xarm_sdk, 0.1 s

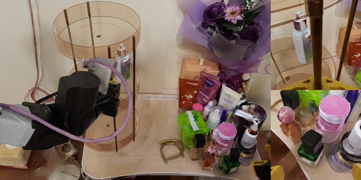R 207 -355 141, 63 55 -55, 69 -73 6, 67. L 287 58 331, 91 -32 -24, -34 -94 -1, 5. Camera -225 -15 806, 72 2 -69, 3 -100 0
right.set_servo_cartesian([207.1, -355.3, 140.8, 174.2, -56.1, 48.2])
right.set_gripper_position(603)
left.set_servo_cartesian([287.3, 58.3, 331.4, -178.3, -75.9, -21.3])
left.set_gripper_position(49)

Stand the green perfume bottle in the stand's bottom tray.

right.set_servo_cartesian([194.2, -340.1, 114.1, 181.0, -57.4, 40.0])
right.set_gripper_position(608)
left.set_servo_cartesian([286.4, 58.5, 323.7, -178.6, -74.4, -21.3])
left.set_gripper_position(2)
